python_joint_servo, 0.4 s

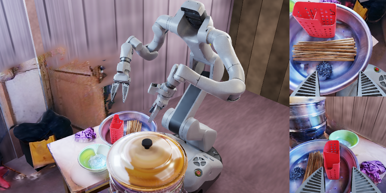R joints -73 -25 20 -156 14 -76 36, 455 -184 202, 69 42 -59, 52 -86 0, 60. L joints 2 51 55 -133 -126 71 61, 387 12 142, 26 -35 -90, -81 -59 0, 86. Base. Camera 1505 944 1274, -62 -54 -56, -66 75 0
right.servo_j([-1.268, -0.433, 0.346, -2.725, 0.243, -1.331, 0.625])
right.gripper.move(0.060)
left.servo_j([0.044, 0.887, 0.967, -2.315, -2.192, 1.247, 1.073])
left.gripper.move(0.086)
base.move(0.000, 0.000, 0.000)

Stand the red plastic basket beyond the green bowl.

base.move(0.019, 0.007, 0.001)
